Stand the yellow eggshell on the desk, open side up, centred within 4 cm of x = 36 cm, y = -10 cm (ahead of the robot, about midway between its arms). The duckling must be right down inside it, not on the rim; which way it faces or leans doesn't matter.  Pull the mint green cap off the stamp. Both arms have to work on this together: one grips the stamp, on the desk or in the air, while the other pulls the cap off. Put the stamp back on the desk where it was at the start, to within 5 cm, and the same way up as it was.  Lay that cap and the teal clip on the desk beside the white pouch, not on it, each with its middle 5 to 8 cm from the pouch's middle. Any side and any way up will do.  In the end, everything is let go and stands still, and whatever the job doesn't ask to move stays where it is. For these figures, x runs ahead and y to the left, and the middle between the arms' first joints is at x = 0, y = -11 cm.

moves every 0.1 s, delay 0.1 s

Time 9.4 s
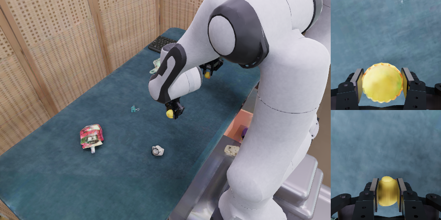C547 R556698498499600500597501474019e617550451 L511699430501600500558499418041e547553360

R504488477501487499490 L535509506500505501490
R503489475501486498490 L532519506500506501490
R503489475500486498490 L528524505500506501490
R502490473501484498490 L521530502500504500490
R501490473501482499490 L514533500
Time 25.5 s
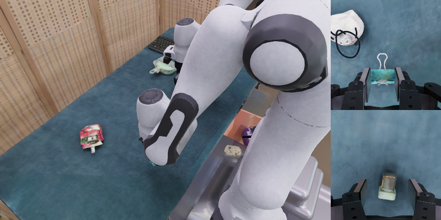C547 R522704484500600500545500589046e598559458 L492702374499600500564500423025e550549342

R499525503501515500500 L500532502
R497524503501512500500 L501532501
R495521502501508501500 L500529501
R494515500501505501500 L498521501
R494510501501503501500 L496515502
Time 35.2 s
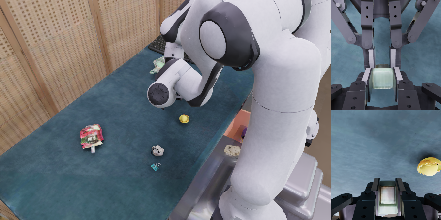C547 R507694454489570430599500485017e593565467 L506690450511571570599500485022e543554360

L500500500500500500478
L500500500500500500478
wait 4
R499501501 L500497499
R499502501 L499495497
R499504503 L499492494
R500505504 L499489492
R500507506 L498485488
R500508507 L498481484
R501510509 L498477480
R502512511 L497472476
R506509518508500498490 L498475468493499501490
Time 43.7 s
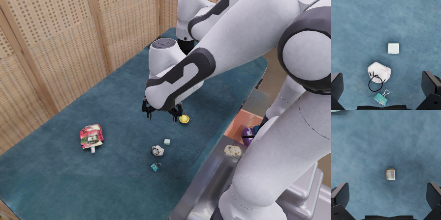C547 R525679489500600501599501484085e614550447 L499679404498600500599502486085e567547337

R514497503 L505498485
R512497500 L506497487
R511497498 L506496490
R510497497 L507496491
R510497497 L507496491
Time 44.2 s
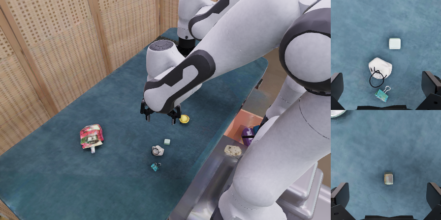C547 R526678491500600501599500484085e614550447 L498679401498600499599502486085e567546337

R510497497 L507496491
R510497497 L507496491
R510497497 L507496491
R509496497 L506496492
R507495497 L505495494
R504495497 L504495496
R502495496 L504497499
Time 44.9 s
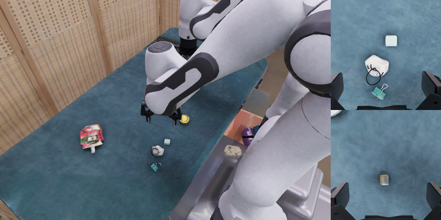C547 R528679491501600500599499485085e615550447 L499679400501600500599499485085e568546336

R501496496 L503498500
R501497497 L503499500
R500497497 L503499501
R500497497 L503499501
R500497497 L502499501
R500497497 L502499501
R500497497 L502499501
R500497497 L502499501
R500498497 L502499501
R501499498 L502499501
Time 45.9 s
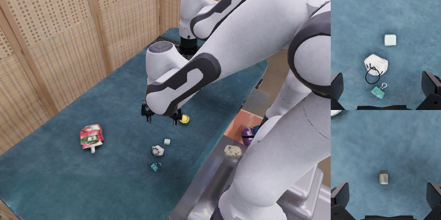C547 R528678491501600501599500485085e616549447 L499678399500600500599500485085e569546335

L501499500
hold
hold
hold
hold
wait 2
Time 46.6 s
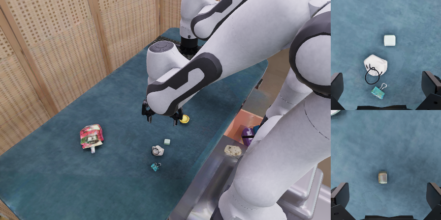C547 R529678491500600500599500485085e616549446 L499678399500600500599500484085e570547335

hold
hold
hold
hold
hold
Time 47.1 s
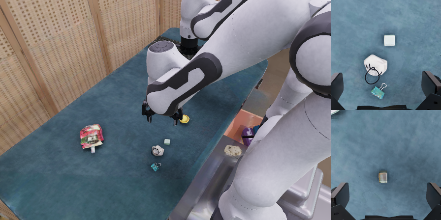C547 R529678490500600500599500485085e616549446 L499678399500600500599500484085e570547335

hold
hold
hold
hold
hold
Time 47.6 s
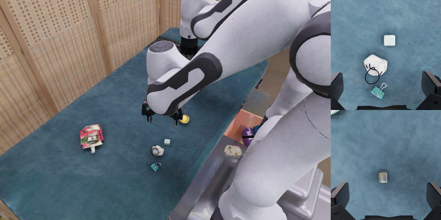C547 R529678490500600500599500485085e616549446 L499678399500600500599500484085e570547335

done
